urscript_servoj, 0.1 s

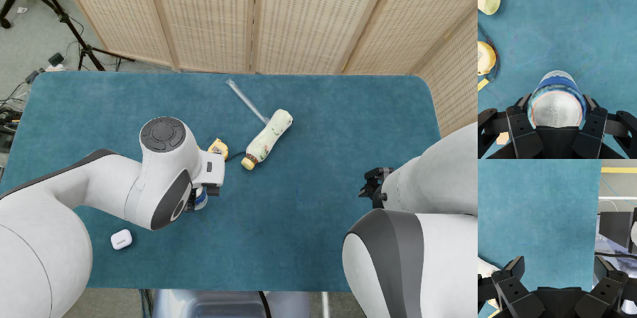R joints -1 -42 0 -154 -1 113 44, 329 -256 317, 1 -2 -100, -100 -1 -1, 85. L joints -6 1 -13 -147 1 148 26, 425 103 127, 0 0 -100, -100 1 0, 60. Camera 228 -19 855, 37 1 -93, 3 -100 0
servoj([-0.0169, -0.7259, 0.0075, -2.6875, -0.0133, 1.9719, 0.7661]) # right
rq_move(0) # right
servoj([-0.1061, 0.0198, -0.2263, -2.5612, 0.0149, 2.5785, 0.4537]) # left
rq_move(74) # left

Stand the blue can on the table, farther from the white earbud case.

servoj([-0.1819, 0.0139, -0.2975, -2.5455, 0.0098, 2.5547, 0.3089]) # left
rq_move(193) # left
